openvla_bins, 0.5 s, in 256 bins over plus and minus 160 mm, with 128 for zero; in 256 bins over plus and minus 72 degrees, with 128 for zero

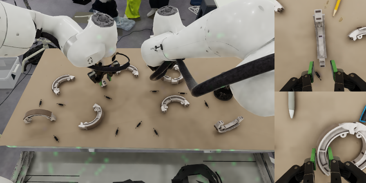R 114 -91 972, 4 53 85, 99 -10 2, 21. L -144 -49 900, -13 48 87, 82 -44 36, 36. Camera 705, -2 -66 -75

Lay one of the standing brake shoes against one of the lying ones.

132 133 133 127 128 127 0 127 134 138 128 128 128 111
